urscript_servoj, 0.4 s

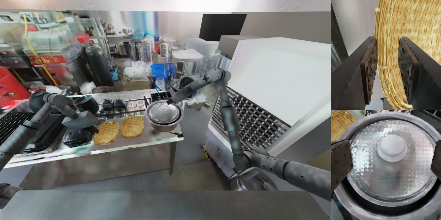R joints 144 -108 -74 -86 23 94 -26, 646 -46 247, 43 53 -73, 78 -62 0, 66. L joints 67 84 -95 -94 -43 101 -30, 538 458 61, 10 -25 -96, 12 -96 26, 18. Torso joints 222. Base. Camera 81 0 655, 75 0 -66, 0 -100 1
servoj([2.5163, -1.8911, -1.2828, -1.5065, 0.4001, 1.6478, -0.4549]) # right
rq_move(38) # right
servoj([1.1725, 1.4591, -1.6552, -1.6483, -0.7455, 1.7684, -0.5263]) # left
rq_move(196) # left
set_torso([0.222])
set_base([0.000, 0.000, 0.0000])

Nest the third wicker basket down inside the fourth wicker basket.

rq_move(43) # right
servoj([1.1727, 1.4576, -1.6541, -1.6558, -0.7527, 1.7801, -0.5264]) # left
rq_move(170) # left
set_base([0.000, 0.000, 0.0002])
